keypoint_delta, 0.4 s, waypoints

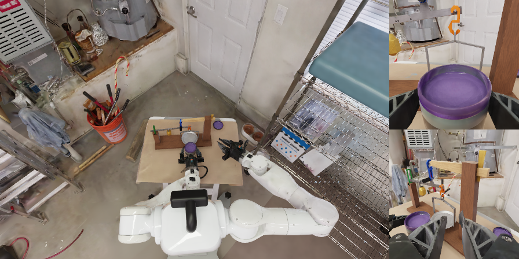R 158 1045 536, -66 30 69, 72 0 69, 15. L -1 1187 551, -6 27 96, 100 0 6, 73. Camera 1283, 2 86 50, 100 -2 0

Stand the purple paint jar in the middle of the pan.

R500500500497500497503500503 L501503545455496500537496503
